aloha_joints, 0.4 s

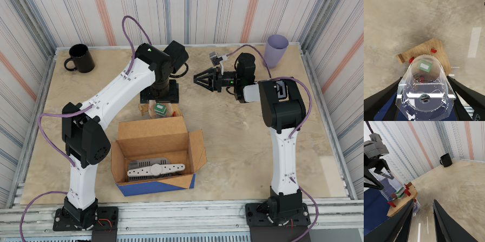R joints 10 135 78 49 -79 23, 465 -64 132, 4 100 -2, 86 -4 -50, 33. L joints -40 116 116 -83 -9 -39, 337 64 187, 20 6 -98, 1 -100 -5, 71. Camera -169 -2 936, 50 0 -87, -2 -100 -1
[-0.691, 2.022, 2.033, -1.447, -0.158, -0.675, 0.78, 0.173, 2.348, 1.363, 0.860, -1.373, 0.404, 0.37]

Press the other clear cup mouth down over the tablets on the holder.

[-0.688, 2.011, 1.983, -1.378, -0.157, -0.688, 0.55, 0.173, 2.348, 1.363, 0.860, -1.373, 0.404, 0.37]
